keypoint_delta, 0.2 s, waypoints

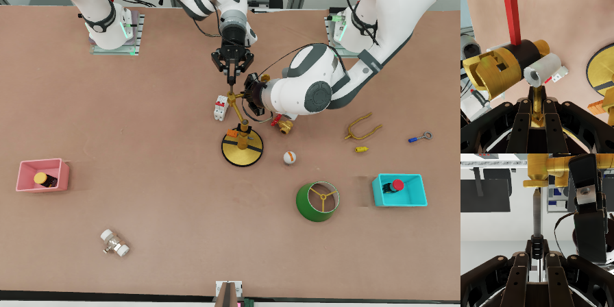R 1 733 503, -4 -1 -100, 100 -1 -4, 16. L 46 825 505, -41 77 49, 21 60 -77, 13. Camera 1027, 0 94 34, 100 0 0

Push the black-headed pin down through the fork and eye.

R497501500517499500486500501 L498498498497494510503508491
